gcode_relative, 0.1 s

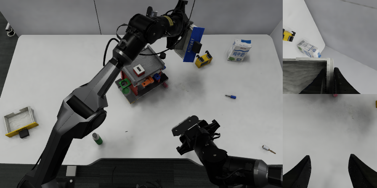R 201 -142 134, 66 9 -75, 53 -76 37, 48. L 495 -125 295, 57 -64 -52, 54 -19 82, 7. Camera -14 16 840, 43 1 -90, 2 -100 0

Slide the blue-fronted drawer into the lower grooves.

T1 G91 G1 X0.0 Y0.0 Z0.0 A0.0 B0.0 C0.0 S48.1
T2 G91 G1 X-5.7 Y-6.2 Z-10.6 A-0.8 B2.9 C0.8 S0.0
